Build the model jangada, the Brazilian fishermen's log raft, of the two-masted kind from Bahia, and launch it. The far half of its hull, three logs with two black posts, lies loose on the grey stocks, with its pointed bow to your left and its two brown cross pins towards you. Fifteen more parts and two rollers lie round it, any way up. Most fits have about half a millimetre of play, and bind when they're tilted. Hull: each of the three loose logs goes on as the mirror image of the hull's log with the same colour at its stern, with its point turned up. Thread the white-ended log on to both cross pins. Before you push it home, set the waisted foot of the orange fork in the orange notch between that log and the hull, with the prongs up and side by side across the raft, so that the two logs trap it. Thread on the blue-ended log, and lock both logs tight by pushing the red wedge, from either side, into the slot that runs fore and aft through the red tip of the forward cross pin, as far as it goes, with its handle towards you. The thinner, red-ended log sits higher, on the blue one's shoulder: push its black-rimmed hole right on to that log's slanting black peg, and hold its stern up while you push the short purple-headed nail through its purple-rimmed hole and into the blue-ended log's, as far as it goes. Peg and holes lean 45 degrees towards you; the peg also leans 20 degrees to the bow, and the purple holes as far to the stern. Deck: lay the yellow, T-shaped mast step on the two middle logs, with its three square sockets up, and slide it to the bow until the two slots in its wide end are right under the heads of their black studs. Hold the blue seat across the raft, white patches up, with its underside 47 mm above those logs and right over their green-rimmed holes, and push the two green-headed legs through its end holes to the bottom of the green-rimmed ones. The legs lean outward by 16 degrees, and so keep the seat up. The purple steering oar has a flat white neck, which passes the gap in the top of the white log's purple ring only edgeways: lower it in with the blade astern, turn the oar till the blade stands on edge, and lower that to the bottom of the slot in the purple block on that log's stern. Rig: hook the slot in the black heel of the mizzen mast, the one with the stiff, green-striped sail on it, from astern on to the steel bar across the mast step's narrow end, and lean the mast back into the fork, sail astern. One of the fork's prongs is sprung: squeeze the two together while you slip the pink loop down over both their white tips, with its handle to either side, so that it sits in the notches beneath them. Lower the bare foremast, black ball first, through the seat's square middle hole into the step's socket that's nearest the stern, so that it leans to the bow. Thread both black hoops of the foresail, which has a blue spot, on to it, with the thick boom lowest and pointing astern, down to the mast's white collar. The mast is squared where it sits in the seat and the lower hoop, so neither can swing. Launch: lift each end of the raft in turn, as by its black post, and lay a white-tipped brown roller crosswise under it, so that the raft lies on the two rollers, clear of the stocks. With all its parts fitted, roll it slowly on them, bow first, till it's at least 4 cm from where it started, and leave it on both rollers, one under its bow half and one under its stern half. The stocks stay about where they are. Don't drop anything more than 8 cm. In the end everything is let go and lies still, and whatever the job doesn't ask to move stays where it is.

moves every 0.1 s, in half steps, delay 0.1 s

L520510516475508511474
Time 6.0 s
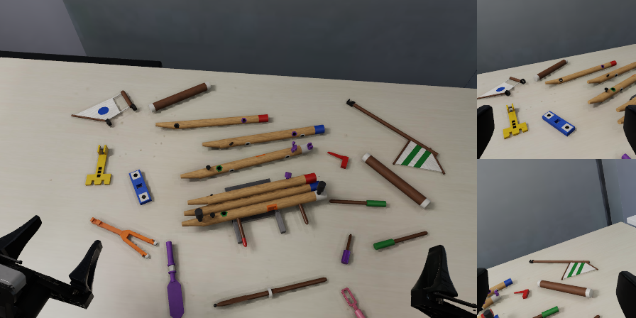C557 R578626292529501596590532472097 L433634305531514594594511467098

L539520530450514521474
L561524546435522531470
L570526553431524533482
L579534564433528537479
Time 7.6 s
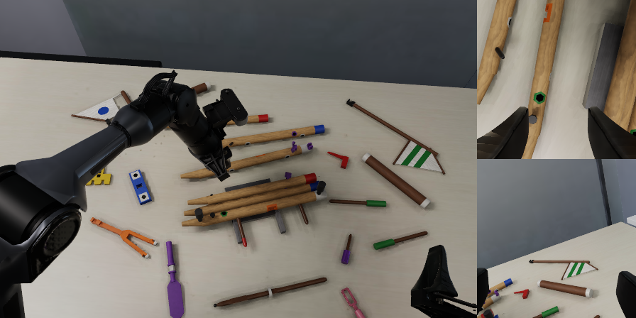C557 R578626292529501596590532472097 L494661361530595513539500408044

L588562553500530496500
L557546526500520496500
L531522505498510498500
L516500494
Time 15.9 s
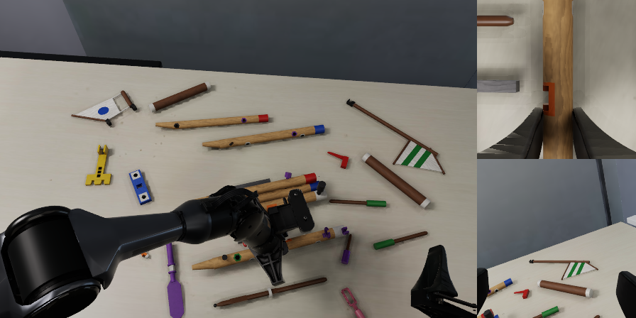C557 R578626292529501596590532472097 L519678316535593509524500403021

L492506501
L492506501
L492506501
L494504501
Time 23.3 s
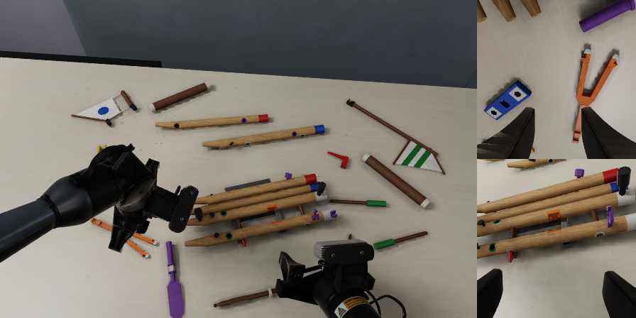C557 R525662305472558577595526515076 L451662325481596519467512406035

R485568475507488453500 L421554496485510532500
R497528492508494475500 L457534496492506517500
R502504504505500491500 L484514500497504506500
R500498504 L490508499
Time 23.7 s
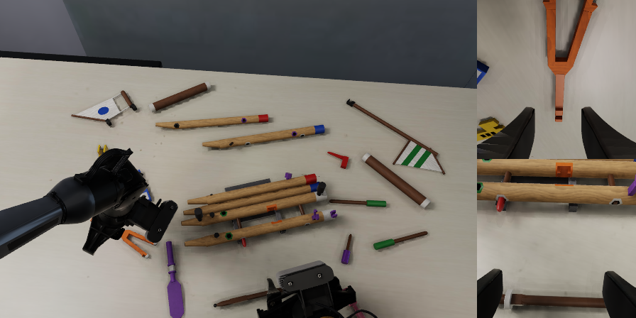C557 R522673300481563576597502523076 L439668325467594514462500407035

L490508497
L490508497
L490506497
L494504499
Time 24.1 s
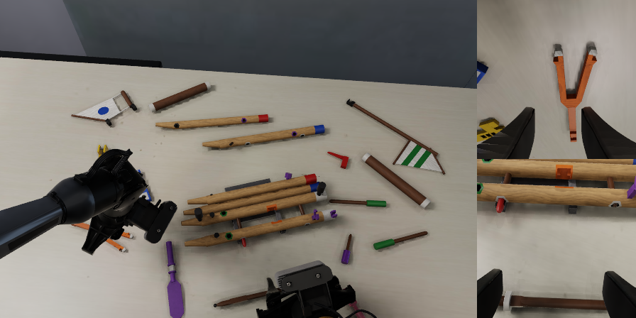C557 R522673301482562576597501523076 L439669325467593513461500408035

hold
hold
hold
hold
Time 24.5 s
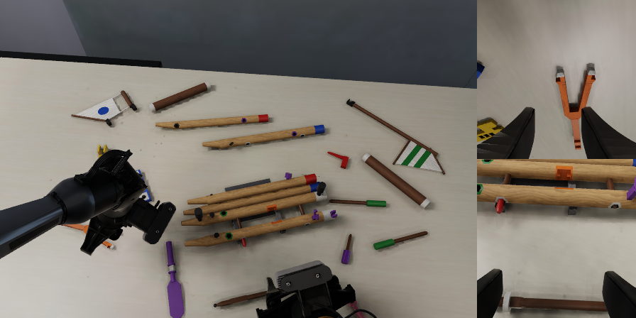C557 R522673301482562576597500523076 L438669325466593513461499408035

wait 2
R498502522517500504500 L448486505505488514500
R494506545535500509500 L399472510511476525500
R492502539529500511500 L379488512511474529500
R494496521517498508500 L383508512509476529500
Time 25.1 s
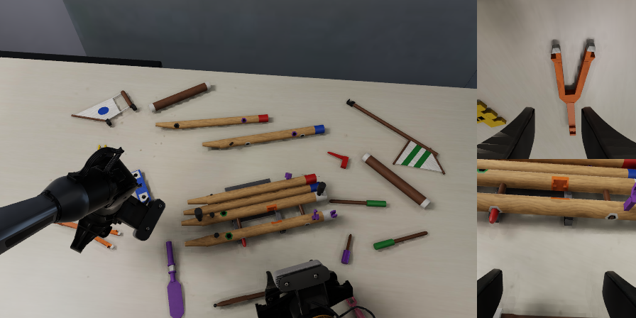C557 R522674305482554582597498523076 L429668326459590514467499406035

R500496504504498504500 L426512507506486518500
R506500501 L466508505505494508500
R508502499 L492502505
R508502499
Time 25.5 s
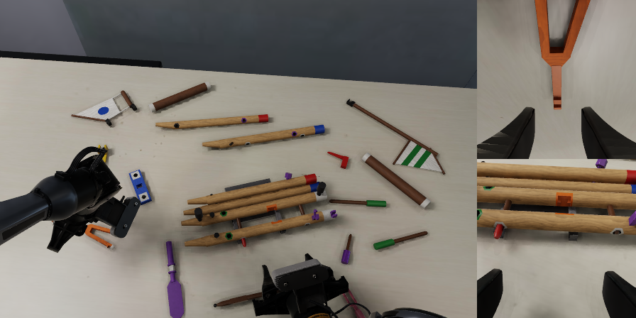C557 R520673307480549585597500523076 L417669327449585513473498404035

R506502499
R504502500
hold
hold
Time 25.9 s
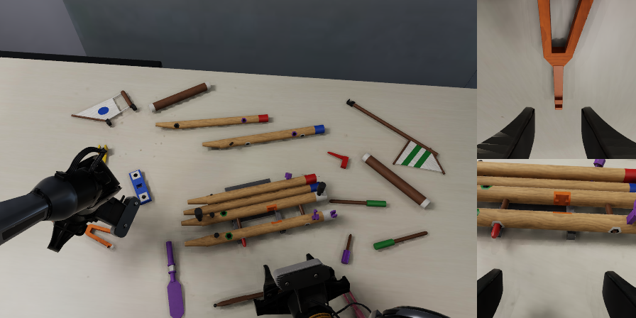C557 R521673307480549585597500523076 L417669327449585513474499404035

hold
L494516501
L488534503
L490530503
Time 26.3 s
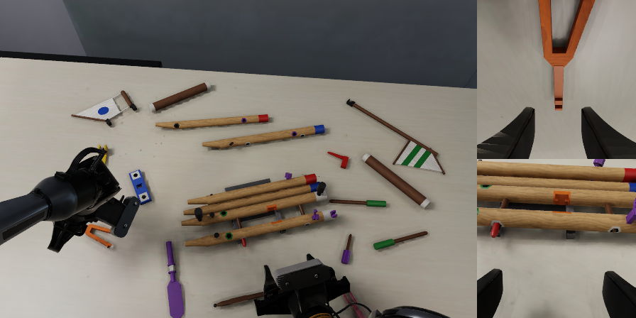C557 R521673307480549585597500523076 L417671328449585513474499403035

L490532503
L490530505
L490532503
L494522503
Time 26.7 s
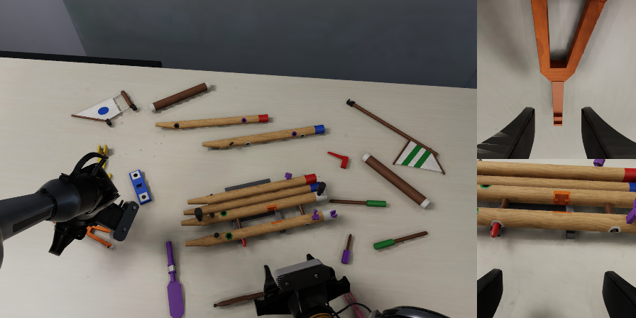C557 R521673307480549585597500523076 L415677328449585513474499403035

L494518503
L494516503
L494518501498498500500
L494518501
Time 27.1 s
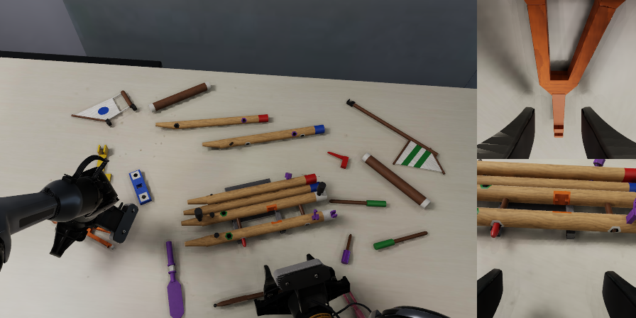C557 R521673307480549585597500523076 L414679328449585513474499403035

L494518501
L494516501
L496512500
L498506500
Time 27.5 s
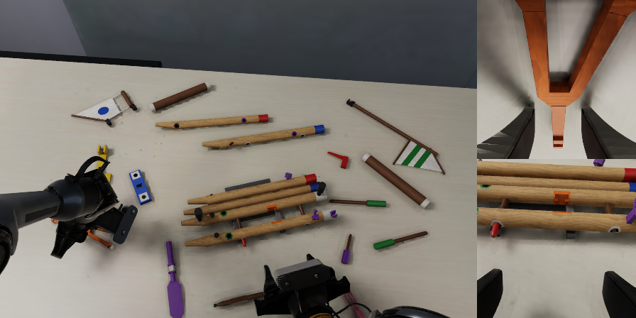C557 R521673307480549585597500523076 L413682329449585512475499403035

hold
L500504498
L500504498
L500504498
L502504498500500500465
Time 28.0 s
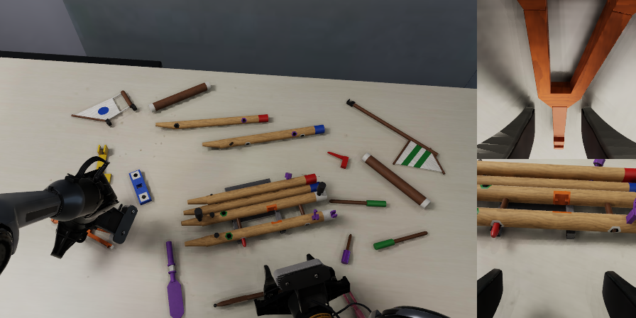C557 R521673307480549585597500523076 L413682329449585513475499403035

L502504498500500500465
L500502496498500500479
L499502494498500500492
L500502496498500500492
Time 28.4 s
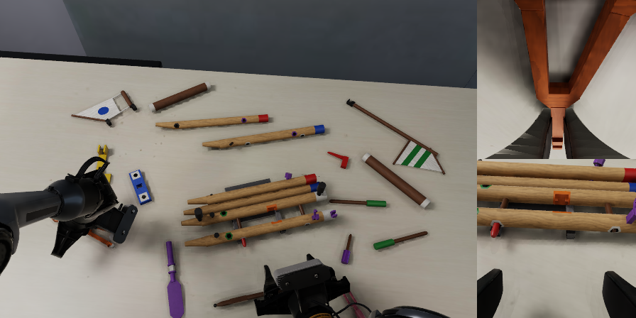C557 R521673307480549585597500523076 L413682329449585513474500403008

L500502496498500500492
L500502496
L500502496
hold
L500502496
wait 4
R506486497486500522500 L500492498500500502492
R510474495474500543500 L502482498502502504492
R515468490467498552500 L504458498507506509492
R513468489467496552500 L504434498511508513492
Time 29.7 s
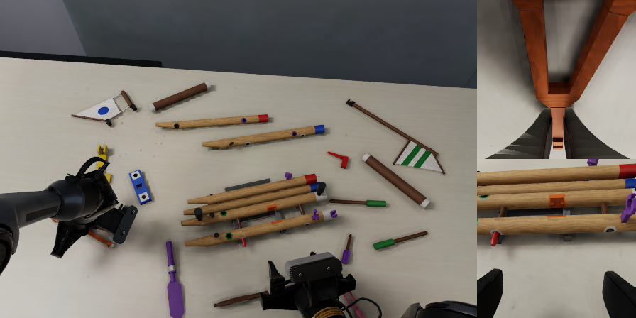C557 R523670307472553580596519521076 L413681328448584513474499404008

R513468489474496541500 L525406508534510499492
R513466489477496534500 L546392515552514481492
R511462493486494523500 L570396517562516462492
R512460497491490515500 L586404517565518451492
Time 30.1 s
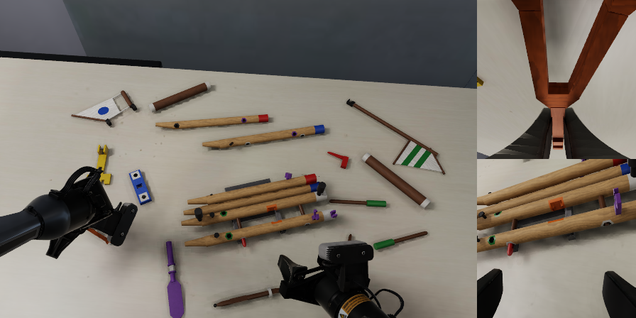C557 R527664307460555573589542517076 L418667328455583533469520407008

R516462496496488504500 L602416518562518441492
R518464494500486496500 L610422517560518436492
R520466496504484483500 L622428516551516429492
R520466496508484475500 L630432515543516425492
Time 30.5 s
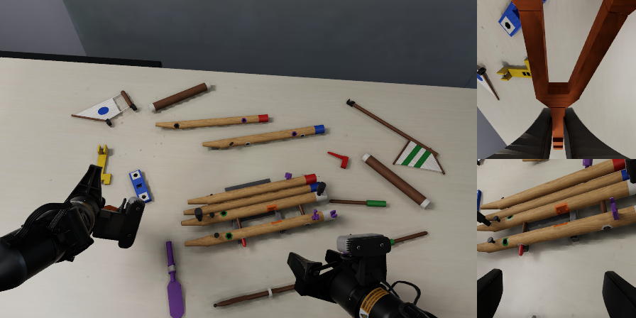C557 R530658305455556570587544522076 L434657329485578561474556422008

R524462500515484466500 L644436516530516419492
R526460501520484460500 L652440513522518415492
R531454505531482449500 L662444510509518413492
R535450507538480442500 L668448507499516412492
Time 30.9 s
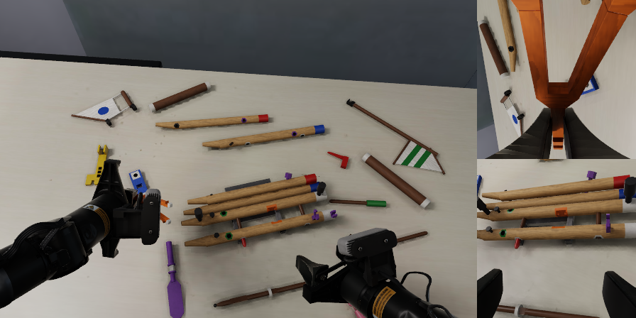C557 R532654304458558570591526533076 L453651331517570569494571430008

R525460508530488457500 L674458507487516415492
R515474507518494476500 L678460508479516416492
R507484507509500491500 L678468508470516419492
R503486508506502497500 L676476506462516419492
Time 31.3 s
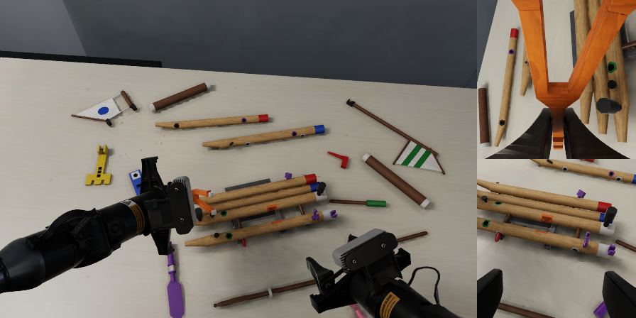C557 R536650304464557574590502543076 L479651331551562560517561422008

R503486508 L671490505452518426492
R503486508 L667502503449518431492
R503488506 L647522501448516445492
R500492504 L627540499451516455492
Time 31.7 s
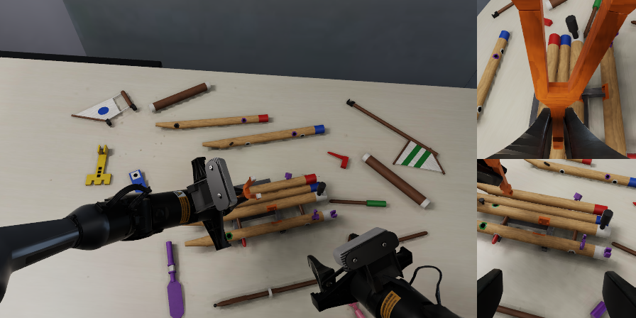C557 R536649305465556575591501542076 L504656333575554539529527408008

R500496502 L584548500463514474492
L552548499475514486492
L530518501489510491492
L522490504499508492492
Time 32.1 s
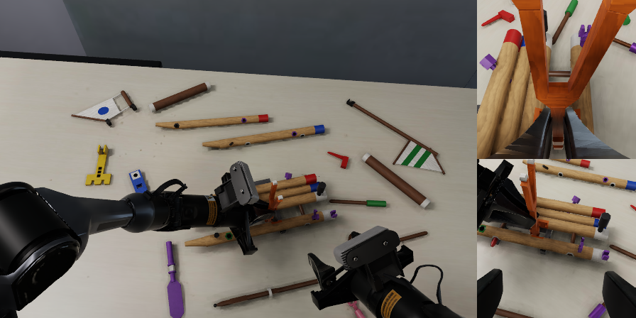C557 R536648305465556576591500542076 L515670331582553522525501403008

L517470508505504491492
L515470509505502491492
L513470509505502491492
L513470509505502491492
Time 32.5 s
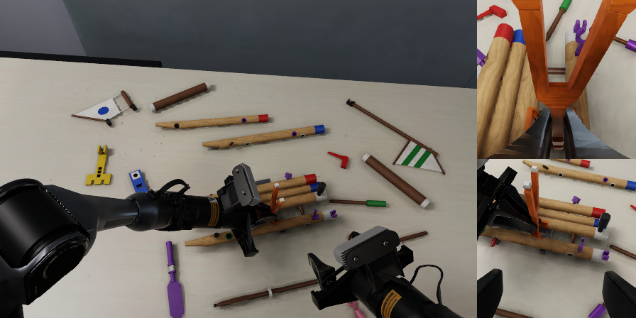C557 R536648305465556576591500542076 L516671331583553520524499403008

L511474509505502493492
L509480505
L504486502
L502488502
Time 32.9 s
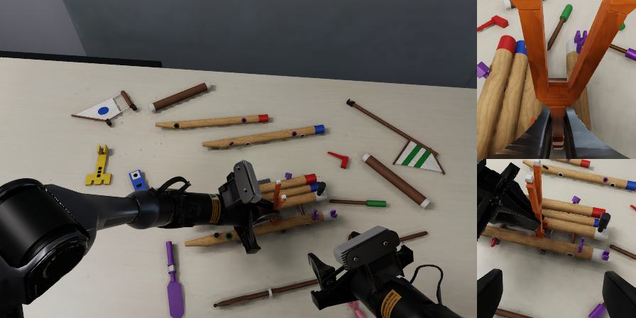C557 R536648305465556576591500542076 L517669332584551520523500403009

L502490502
L502490502
L504492500
L502492500
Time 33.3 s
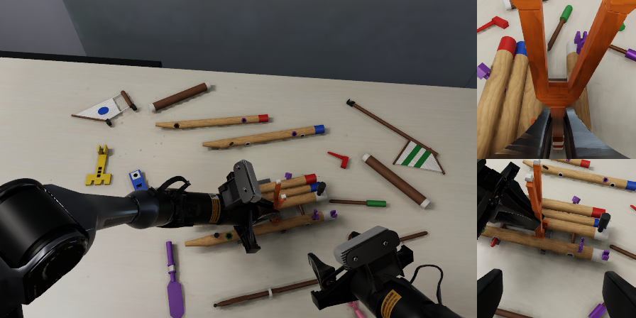C557 R536648305465556576591500542076 L517669332584550520523501403009

L502494500
L502494500
L502496500
L502496500
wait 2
L498512498
L496514498
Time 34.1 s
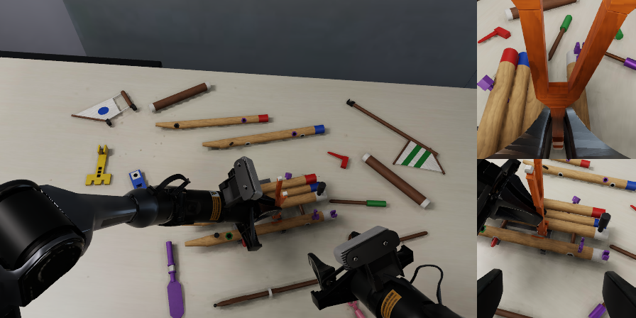C557 R536648305465556576591500542076 L518666332585548520523502403009

L496512498
L498512498
L498512498
L494514503
L491518507496500504492
L491518509
L491514511
L493506509
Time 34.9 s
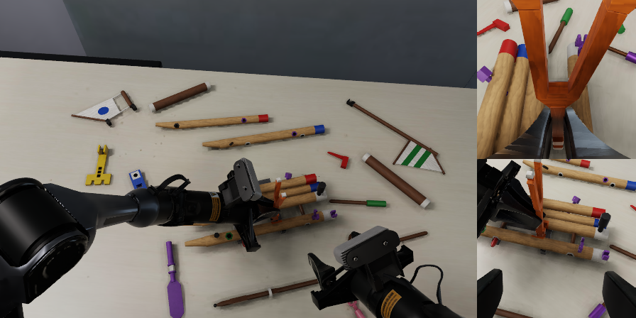C557 R536648305465556576591500542076 L517669333585550520523500403009

L495506509
L495506507
L495506507
L495506507
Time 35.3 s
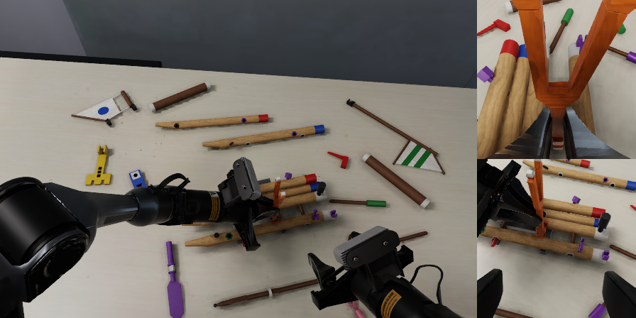C557 R536648305465556576591500542076 L517669333585549520522500403009

L494506505
L496506504
L496506502
L496506502
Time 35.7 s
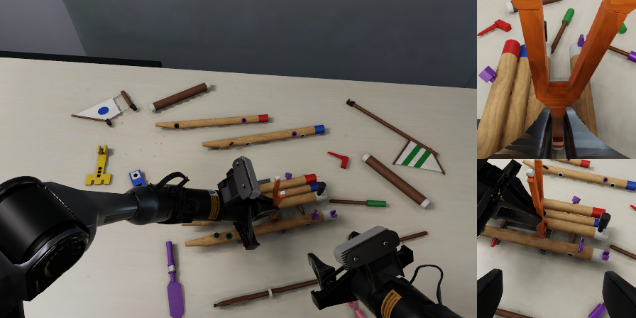C557 R536648305465556576591500542076 L517669333585549519522500402009

L496506500
L498504500
L498504500
L498504500
L498504500
L498504500
L498504500
L498504500
L498504500
L498504500
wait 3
L499500494
L499498488498498502492
L499496488
L501498488
L501498488
L501498488
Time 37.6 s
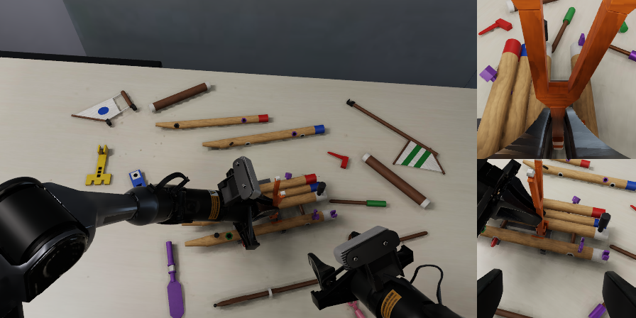C557 R536648305465556576591500542076 L517669333584550520523501403009

L501498488
L501496488
L503492490
L512478495501504494492
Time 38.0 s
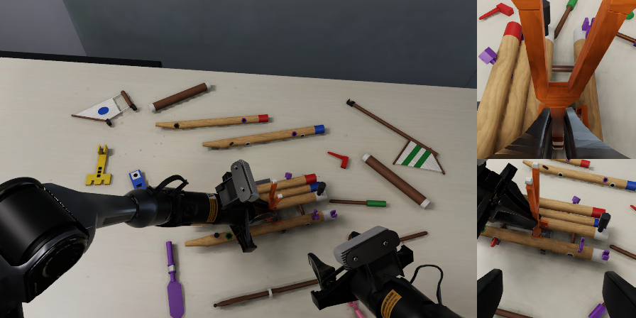C557 R536648305465556576591500542076 L515671333582554521525500403009

L512478495503504494492
L510480497503504494492
L508484499504504496492
L506488499
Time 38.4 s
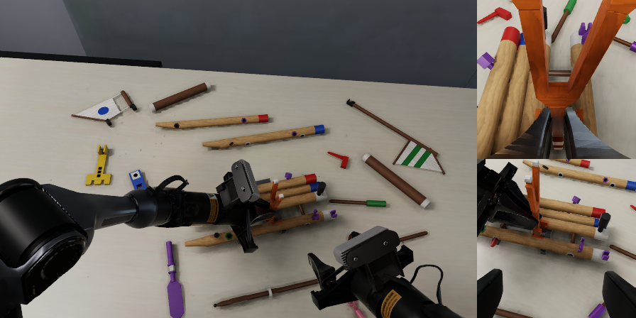C557 R536648305465556576591500542076 L515670332583553520524500403009

L504492502
L504494502
L504496502
L502496502
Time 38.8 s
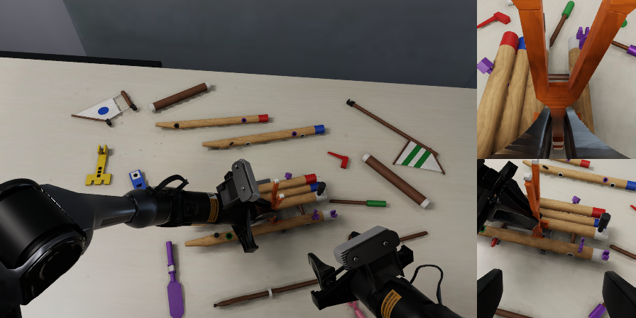C557 R536648305465556576591500542076 L516669332583552520523500403009

hold
hold
L501498506
L501498512500500498492
